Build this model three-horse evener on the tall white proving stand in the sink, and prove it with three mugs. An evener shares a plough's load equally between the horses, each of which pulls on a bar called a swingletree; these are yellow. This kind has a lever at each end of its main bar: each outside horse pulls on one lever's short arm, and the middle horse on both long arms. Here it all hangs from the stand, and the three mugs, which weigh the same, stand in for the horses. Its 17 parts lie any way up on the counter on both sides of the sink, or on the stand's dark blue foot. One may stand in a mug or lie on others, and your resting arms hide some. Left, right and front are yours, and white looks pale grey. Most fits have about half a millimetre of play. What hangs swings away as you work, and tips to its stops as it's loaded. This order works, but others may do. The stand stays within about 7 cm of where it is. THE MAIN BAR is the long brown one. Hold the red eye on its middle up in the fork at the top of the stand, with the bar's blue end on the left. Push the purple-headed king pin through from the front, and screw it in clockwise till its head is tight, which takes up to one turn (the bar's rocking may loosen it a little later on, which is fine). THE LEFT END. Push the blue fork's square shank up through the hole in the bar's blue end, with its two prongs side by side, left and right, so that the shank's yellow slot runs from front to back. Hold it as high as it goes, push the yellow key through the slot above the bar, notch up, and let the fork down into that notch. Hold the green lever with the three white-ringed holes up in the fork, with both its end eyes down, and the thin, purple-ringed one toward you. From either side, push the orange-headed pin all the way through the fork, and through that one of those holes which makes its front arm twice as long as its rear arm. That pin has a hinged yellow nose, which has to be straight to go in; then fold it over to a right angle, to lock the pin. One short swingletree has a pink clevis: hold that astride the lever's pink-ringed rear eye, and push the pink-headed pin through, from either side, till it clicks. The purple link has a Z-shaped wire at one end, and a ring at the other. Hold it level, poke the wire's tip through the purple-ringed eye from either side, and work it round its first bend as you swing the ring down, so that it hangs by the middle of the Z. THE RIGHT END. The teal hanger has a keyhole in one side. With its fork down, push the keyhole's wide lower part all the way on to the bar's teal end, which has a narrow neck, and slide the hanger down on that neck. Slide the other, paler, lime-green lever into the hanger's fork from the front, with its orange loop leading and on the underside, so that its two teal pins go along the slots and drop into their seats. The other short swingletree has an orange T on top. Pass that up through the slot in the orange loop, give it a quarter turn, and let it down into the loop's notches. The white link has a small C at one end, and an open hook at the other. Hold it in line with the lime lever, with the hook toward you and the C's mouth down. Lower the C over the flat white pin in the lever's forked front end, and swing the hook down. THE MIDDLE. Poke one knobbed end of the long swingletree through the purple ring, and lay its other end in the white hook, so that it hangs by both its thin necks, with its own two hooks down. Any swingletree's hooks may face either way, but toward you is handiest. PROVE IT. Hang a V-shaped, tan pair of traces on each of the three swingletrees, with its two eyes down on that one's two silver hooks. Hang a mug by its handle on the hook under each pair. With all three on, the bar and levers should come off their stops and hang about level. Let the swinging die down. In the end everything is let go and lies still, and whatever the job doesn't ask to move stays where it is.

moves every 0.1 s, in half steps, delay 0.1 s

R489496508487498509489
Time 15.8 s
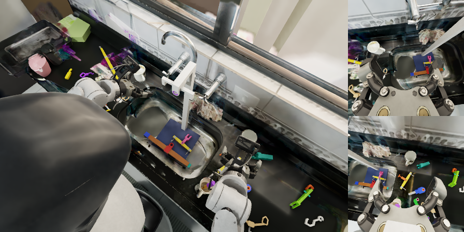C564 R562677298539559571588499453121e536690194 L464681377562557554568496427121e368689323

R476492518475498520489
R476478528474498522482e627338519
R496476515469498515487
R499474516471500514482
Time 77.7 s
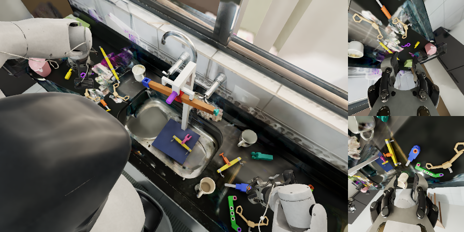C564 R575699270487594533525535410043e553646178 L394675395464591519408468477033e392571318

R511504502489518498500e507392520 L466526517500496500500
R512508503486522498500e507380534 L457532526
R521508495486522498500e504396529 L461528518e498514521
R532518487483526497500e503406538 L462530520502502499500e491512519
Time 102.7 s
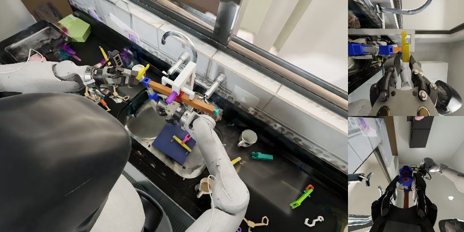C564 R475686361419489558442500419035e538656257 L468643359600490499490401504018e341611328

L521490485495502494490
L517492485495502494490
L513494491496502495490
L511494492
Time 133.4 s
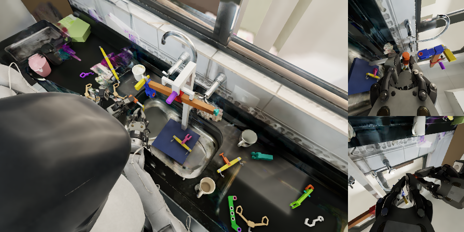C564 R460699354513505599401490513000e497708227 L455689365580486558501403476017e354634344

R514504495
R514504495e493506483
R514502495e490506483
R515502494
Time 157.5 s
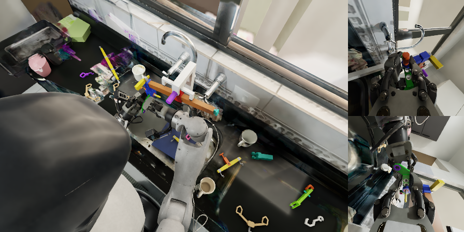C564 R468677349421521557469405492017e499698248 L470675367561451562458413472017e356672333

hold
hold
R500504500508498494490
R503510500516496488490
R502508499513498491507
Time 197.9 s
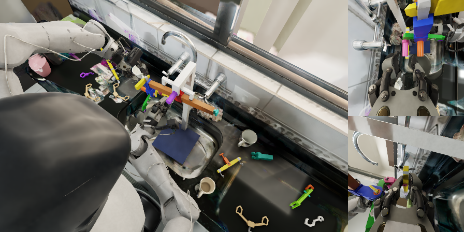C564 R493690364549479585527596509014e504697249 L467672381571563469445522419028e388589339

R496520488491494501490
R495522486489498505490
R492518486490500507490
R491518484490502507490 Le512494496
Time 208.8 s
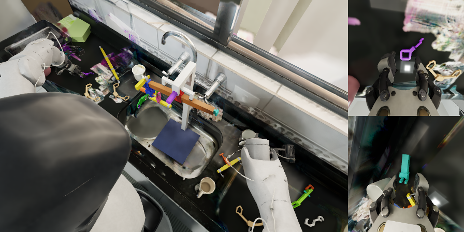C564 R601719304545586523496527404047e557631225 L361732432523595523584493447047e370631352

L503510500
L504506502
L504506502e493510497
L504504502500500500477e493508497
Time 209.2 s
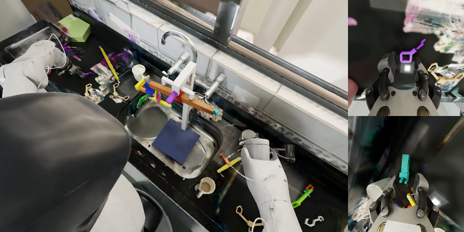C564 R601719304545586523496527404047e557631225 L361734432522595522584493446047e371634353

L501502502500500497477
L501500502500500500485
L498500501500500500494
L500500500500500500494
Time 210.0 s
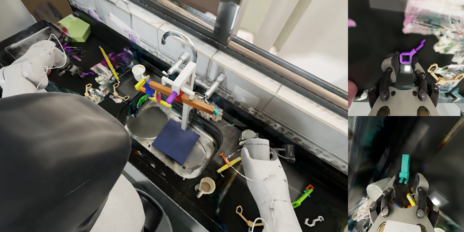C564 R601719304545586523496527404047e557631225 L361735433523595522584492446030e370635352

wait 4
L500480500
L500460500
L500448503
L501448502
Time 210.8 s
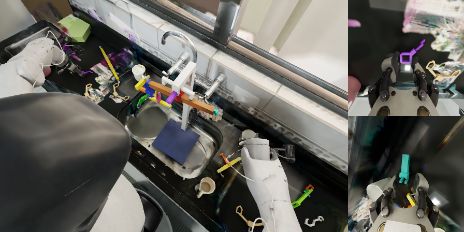C564 R601719304545586523496527404047e557631225 L361730432523595522584492446030e369631352

L502468503
L502488503
hold
hold
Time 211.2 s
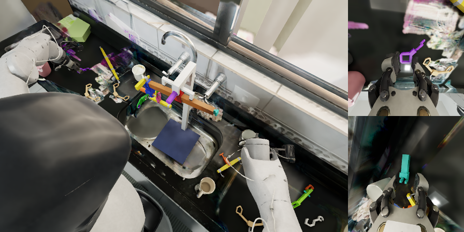C564 R601719304545586523496527404047e557631225 L361725433523595522584492446030e367626351

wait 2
L522488486496504498490
L546476472492508496490
L563468467491512494490
L541476482495508496490
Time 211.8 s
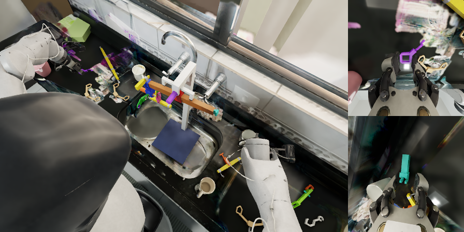C564 R601719304545586523496527404047e557631225 L366722428525595517582489444030e367622350

L540476483495508494490
L549474472491510494490e486478488
L563468467491512494490e485474486
L544478483495506494490
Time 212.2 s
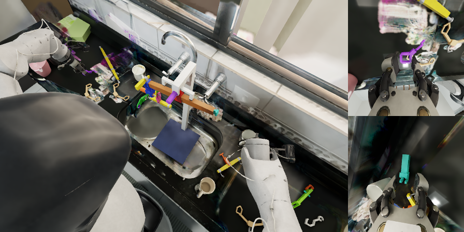C564 R601719304545586523496527404047e557631225 L375718423528595510578483439030e366617348

L540478481495506494490
L549474469494510495490
L561466465493512493490
L538478480495508496490
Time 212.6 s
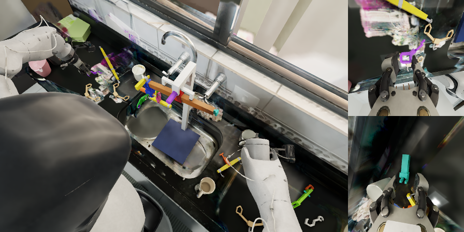C564 R601719304545586523496527404047e557631225 L385713417533594504573477436030e364613346

L534478478495508496490e487492489
L546474464494510495490e479486485
L561466461496512491490
L554466456497514492490
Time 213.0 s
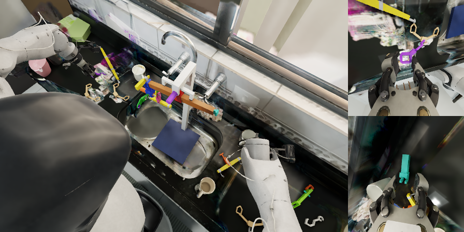C564 R601719304545586523496527404047e557631225 L393708411536593497568472432030e362610344

L548468453496514495490
L549466452498512494490
L530478473500508497490
L528478470500508497490
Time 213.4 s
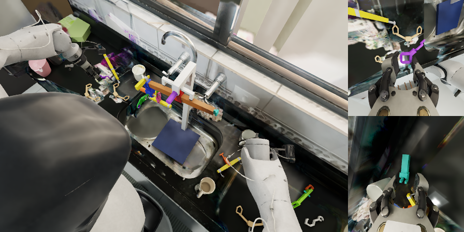C564 R601719304545586523496527404047e557631225 L402703402539592492561468428030e359605340

L536474457499510496490e478490479
L544468448500514493490e474490477
L529478469501508494490
L528480470500508497490
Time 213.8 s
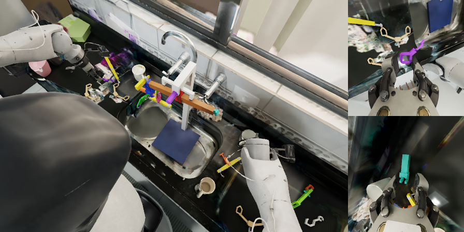C564 R601719304545586523496527404047e557631225 L409698394541591489555466424030e356603337

L536476457499510496490
L544470448501514494490
L528480470502508496490
L528480470504508495490e483500487
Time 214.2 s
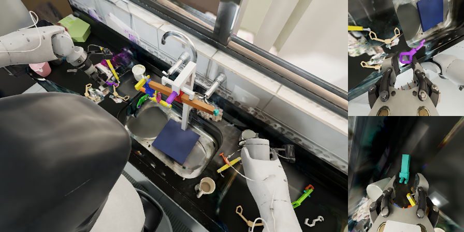C564 R601719304545586523496527404047e557631225 L416694386543589486548464420030e354600334

L537478459503510493490e481500484
L550472446503514490490
L529484469504508495490
L528484470504508495490
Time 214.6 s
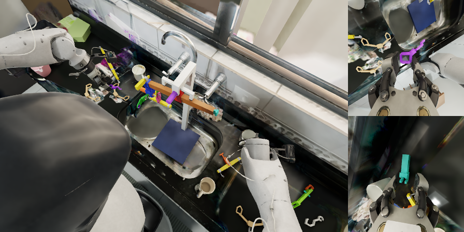C564 R601719304545586523496527404047e557631225 L423690378546587485541464416030e351599331

L539480459505512494490
L550476449506514491490
L530484471504508495490e488506494
L530484471505508494490e486510495
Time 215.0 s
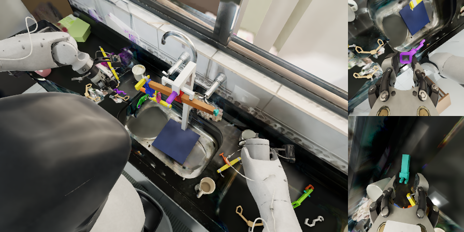C564 R601719304545586523496527404047e557631225 L430687371549586484533465413030e350598329

L544480458507512490490
L546478452507514490490
L529484469503508493490
L524488475504508495490
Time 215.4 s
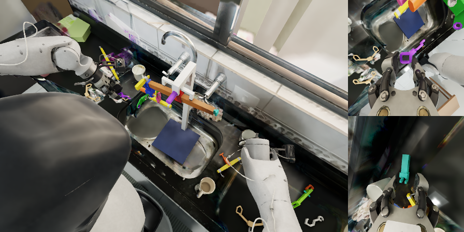C564 R601719304545586523496527404047e557631225 L438683363552584484525467409030e348599327

L527488476504508495490
L527488476504506495490
L520490480502504496490e494510502
L515492484502504496490e492512503
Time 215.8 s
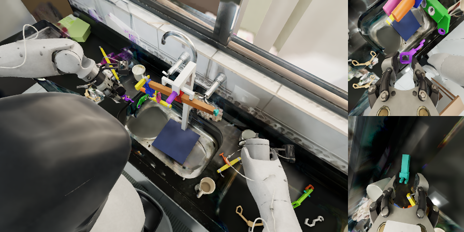C564 R601719304545586523496527404047e557631225 L442681359554582483520468407030e348599327

L513494488502504496490
L510494490
L510494490502502499490
L510494490500504497490
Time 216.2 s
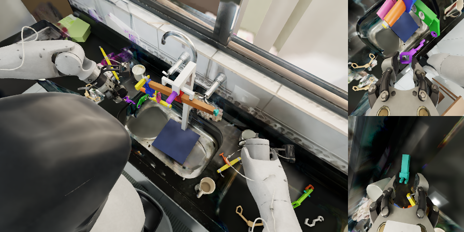C564 R601719304545586523496527404047e557631225 L445680356556581483518469407030e347600327

L509496491
L508498494502502499490
L506498495
hold
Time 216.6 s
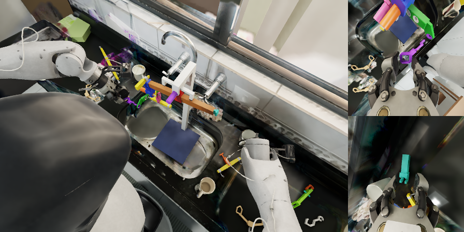C564 R601719304545586523496527404047e557631225 L446680355556581483516469406030e347600328

hold
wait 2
L503498498
L505498494503500500490
L515494489
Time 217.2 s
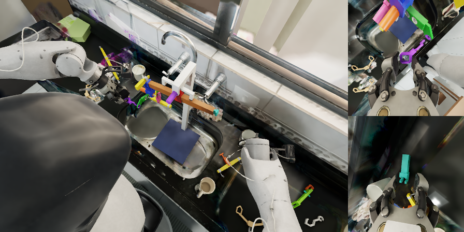C564 R601719304545586523496528404047e557631225 L447680355556581483516469406030e348600328

L519490486
L516498488493502490490
L511506492486502481490
L508514497482498476490
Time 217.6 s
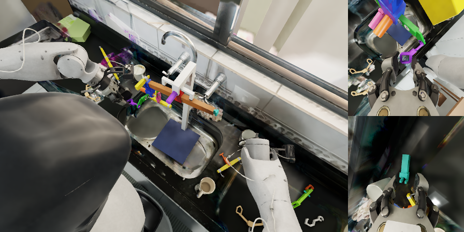C564 R601719304545586523496528404047e557631225 L450679352560578481513467407030e348601328

L508512497484498475490
L506512495484500475490
L506512498484500475490e479558505
L506512498482498476490e482556506
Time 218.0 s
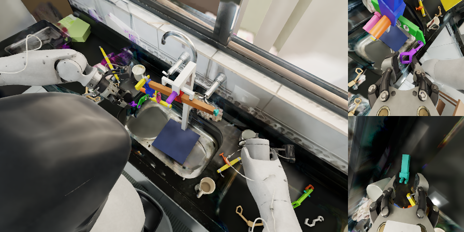C564 R601719304545586523496528404047e557631225 L452681350572563472506454411030e343611330

L509512496482498476490
L509512496484500475490
L509512496484500475490
L509512496482498476490
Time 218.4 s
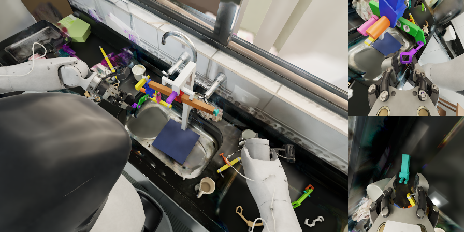C564 R601719304545586523496528404047e557631225 L455683349582545466496444417030e340622331

L511512495482498476490
L510512493482500476490
L510510493481500474490
L511508495481500474490
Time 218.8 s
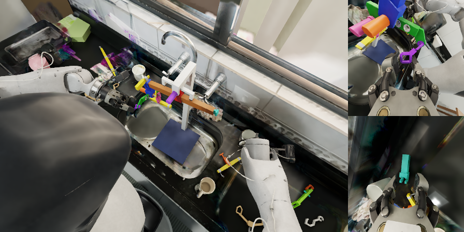C564 R601719304545586523496528404047e557631225 L457684347589525462485436424030e340633332

L513508493482498476490
L513508493484498475490
L510508493485500476490
L508506497489500485490
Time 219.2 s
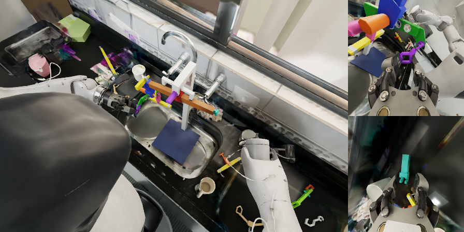C564 R601719304545586523496528404047e557631225 L460685346592504460473432432030e340647331

L508504497491500487490
L509500496490500483490
L511504495488500484490
L509502496489500485490e510558480
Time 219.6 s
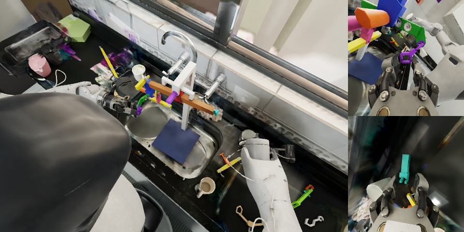C564 R601719304545586523496528404047e557631225 L462686344591491460465430437030e342657330

L508500497491500487490e511558477
L504500499493498490490
hold
hold
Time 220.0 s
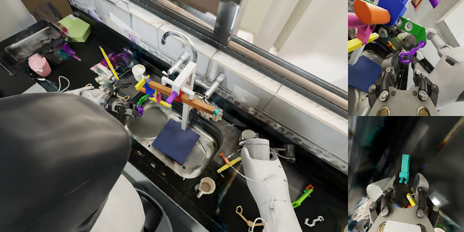C564 R601719304545586523496528404047e557631225 L464686344590482461460429441030e344665327

hold
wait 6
L500500500500500500514
L500500500500500500514
L500500500500500500511
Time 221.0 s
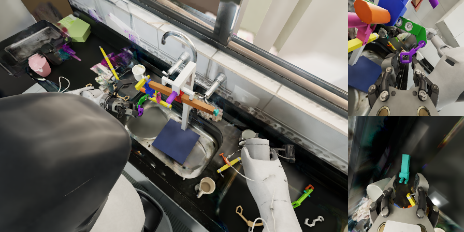C564 R601719304545586523496528404047e557631225 L464686344590482461460430441035e344666327

hold
hold
hold
hold
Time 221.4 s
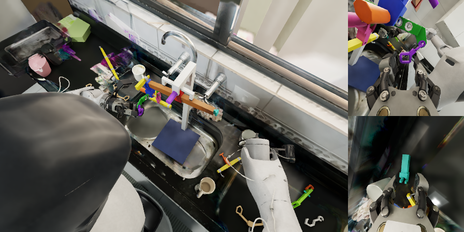C564 R601719304545586523496528404047e557631225 L464686344590482461460430441042e344666326

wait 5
L483502507
L469504512
L469506515
L475502513
L481502511
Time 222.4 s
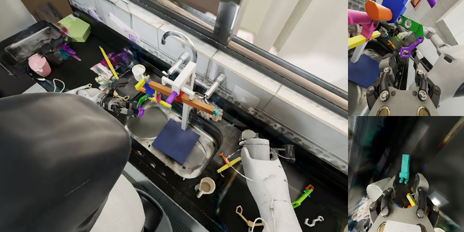C564 R601719304545586523496528404047e557631225 L458687345590482461460430441042e343670322

L484502509
L487502507
L489500505
L488500504e504522482
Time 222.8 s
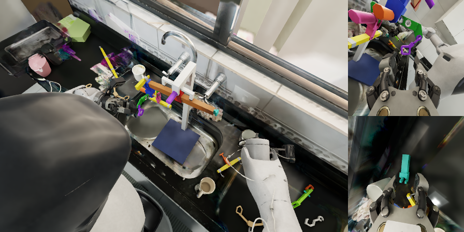C564 R601719304545586523496528404047e557631225 L455687347590482461460430441042e343673318

L488502504e508526480
L490500507
L495500506
Le504508495
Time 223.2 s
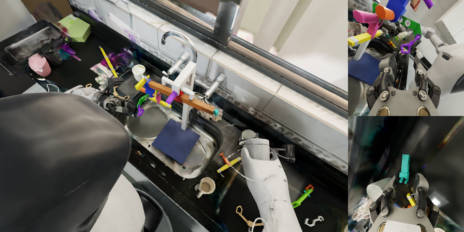C564 R601719304545586523496528404047e557631225 L453687348590481461460430441042e344677316

Le504508495
hold
hold
hold
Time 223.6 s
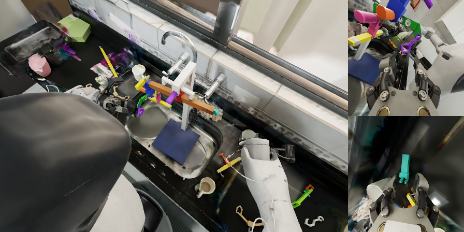C564 R601719304545586523496528404047e557631226 L453687348590481461460430441042e344677315

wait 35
R508516504
R517532507
R519538506
R516534505e491506529
R514528505e491500529
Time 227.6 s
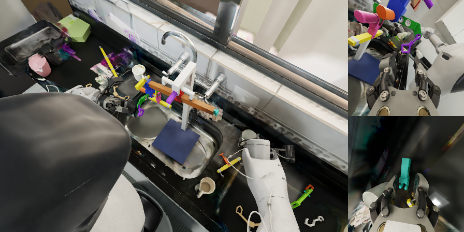C564 R604724306545586523496528404047e557634228 L453687348590482461460430441042e344677315

R514524505
R508514494493498500500
R500510480487498502500
R498502474484500502500
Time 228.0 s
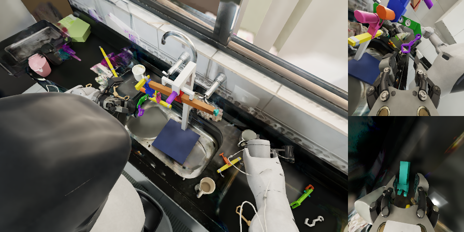C564 R606729305544587521497525403047e555634233 L453687348590482461460430441042e344677315

R498498474483500500500
R498496477484498499500e489476523
R499498481487498499500e488472524
R501494484489498498500
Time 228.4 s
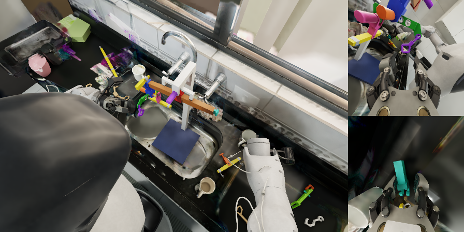C564 R605729300543589511497514401047e554632235 L453687348590482461460430441042e344677315

R501496492494500499500
R501498492494500499500
R499500488493500500500e486480522
R498500487491500501500e484476526
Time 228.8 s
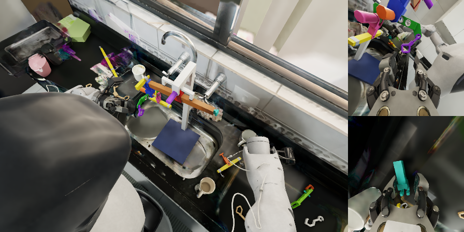C564 R605728298543590506497509400047e553629237 L453687348590482461460430441042e344677315

R502494486489498498500
R503496493493498497500
hold
Re494490509
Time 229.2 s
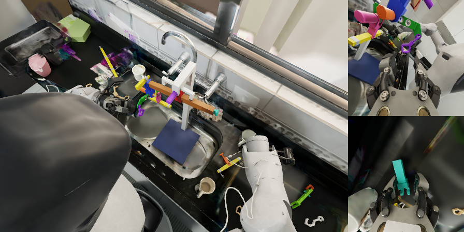C564 R605728296543590502498503400047e551627241 L453687348590482461460430441042e344677315

Re493490507
R503496500
hold
hold
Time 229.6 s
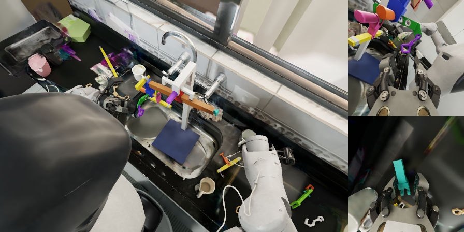C564 R605728296544590502498503400047e550626242 L453687348590482461460430441042e344677315

hold
hold
hold
hold
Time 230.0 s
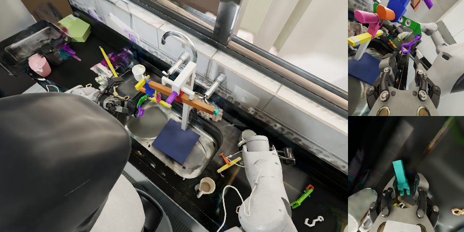C564 R605728296544590502498503400047e550626242 L453687348590482461460430441042e344677315

R492502503501492502500
R486504505501482502500
R484504502500480503500
R486504501500480503500
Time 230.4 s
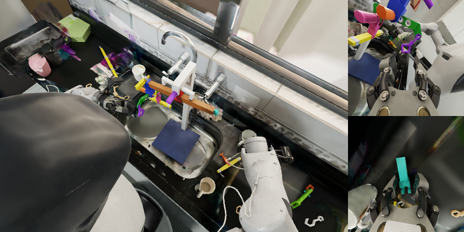C564 R603728298543590506506504400047e550624241 L453687348590482461460430441042e344677315

R487504502500480503500e492480503
R484506499498480501500e492480506
R492500499497488500476
R496500498498496501476
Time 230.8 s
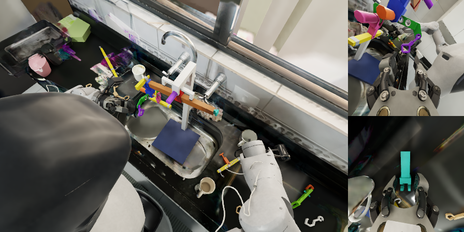C564 R601729298540591512520504402043e549621241 L453687348590482461460430441042e344677315

R502500499500500500485
hold
hold
hold
R500500500500500500472
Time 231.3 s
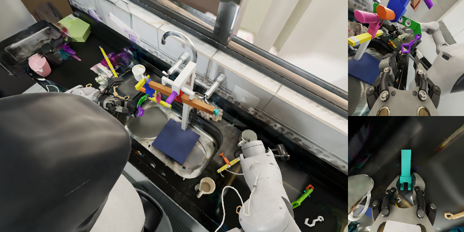C564 R600729298540591512520504402028e549621241 L453687348590482461460430441042e344677315

hold
hold
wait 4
R500480500
R500460500
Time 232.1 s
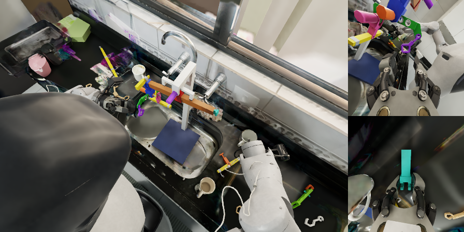C564 R600729298540591511520503402028e549620241 L453687348590481461460430441042e344677315

R504446502
R503446500
R502468499
R502488499
